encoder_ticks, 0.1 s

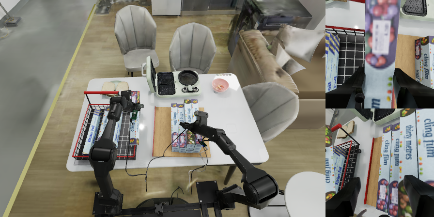R joints 20 76 -55 30 27 4, 340 -116 222, 61 46 -65, 10 -86 -51, 68. L joints -7 108 -103 -11 63 -3, 464 192 215, 42 -19 -88, -6 -98 18, 37. Camera -118 30 1055, 57 -1 -82, -4 -100 -1
2270,2912,1424,2388,2351,2099,68,1963,3273,871,1925,2760,2009,37

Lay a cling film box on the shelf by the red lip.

2361,3022,1386,2695,2255,1889,68,1932,3343,811,1691,2755,2007,22
